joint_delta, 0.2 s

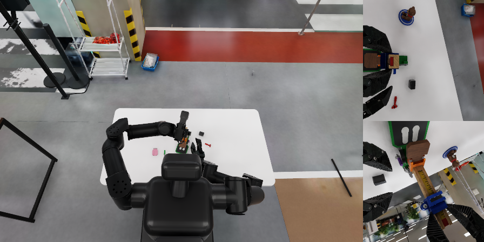R joints -21 -38 71 -111 4 47 -41, 484 -100 79, 96 13 -23, 26 -42 87, 47. L joints -84 27 -96 -102 131 20 66, 498 -25 179, 50 -15 -86, -28 -96 1, 36. Camera -189 -4 1384, 54 0 -84, 1 -100 1

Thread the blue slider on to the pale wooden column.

R500500500500500500500501 L506498495505492497495464
